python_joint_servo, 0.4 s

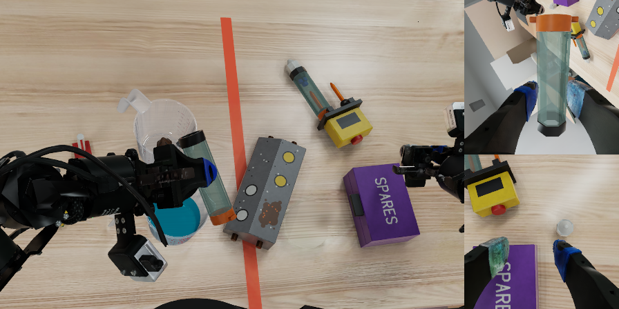R joints 4 56 -34 88 63 -15 -21, 319 -260 102, 65 4 -76, 2 -100 -4, 40. L joints -37 -88 67 114 51 20 -34, 223 108 271, 26 -86 -44, 21 49 -84, 27. Camera 1 202 865, 37 -20 -91, -8 -98 18
right.servo_j([0.073, 0.970, -0.600, 1.543, 1.093, -0.269, -0.367])
right.gripper.move(0.040)
left.servo_j([-0.649, -1.535, 1.165, 1.986, 0.882, 0.341, -0.599])
left.gripper.move(0.027)

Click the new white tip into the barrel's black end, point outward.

right.servo_j([0.076, 0.925, -0.578, 1.395, 1.069, -0.189, -0.313])
left.gripper.move(0.000)
